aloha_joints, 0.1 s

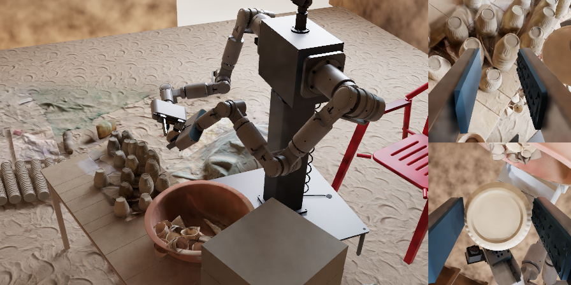R joints -77 80 106 -68 85 96 56, 459 -169 234, 19 97 -17, -90 10 -43, 49. L joints -116 -107 156 -91 0 74 -39, 488 -66 262, 48 -53 -69, -60 -78 18, 26. Camera 867 1474 1346, -28 -78 -56, -94 34 0
[-2.025, -1.867, 2.717, -1.589, 0.008, 1.288, -0.686, 0.27, -1.352, 1.401, 1.848, -1.193, 1.484, 1.676, 0.977, 0.52]

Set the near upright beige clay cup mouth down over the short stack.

[-2.121, -1.880, 2.767, -1.467, 0.014, 1.421, -0.639, 0.28, -1.291, 1.369, 1.738, -1.338, 1.314, 1.651, 1.025, 0.36]
